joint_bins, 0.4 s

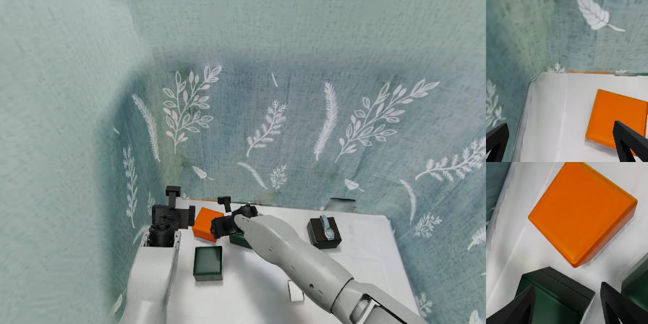R joints -25 -7 51 64 -60 -45 -13, 565 152 136, 23 51 -83, 38 -83 -41, 55. L joints -6 8 1 -96 1 40 0, 594 291 237, 77 8 -63, 0 -99 -12, 89. Torso joints -65. Base. Camera 158 62 977, 66 0 -75, 0 -100 0

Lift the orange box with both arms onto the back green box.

121 128 144 112 120 143 136 99 128 128 128 128 128 128 128 253 128 128 128 128
